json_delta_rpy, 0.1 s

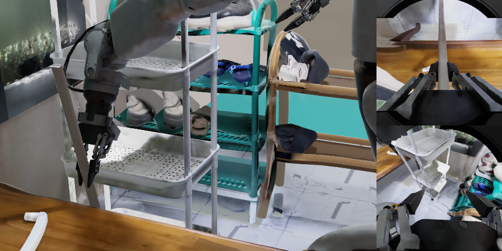R 292 -450 361, 74 30 -60, 38 -92 1, 98. L 598 193 152, 5 42 -91, -99 12 0, 20. Camera 72 1229 736, 26 -89 -37, -96 -28 0

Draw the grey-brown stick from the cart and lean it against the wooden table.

{"left": {"position": {"x": -0.3, "y": -0.5, "z": 0.4}, "grip": 0.15}}
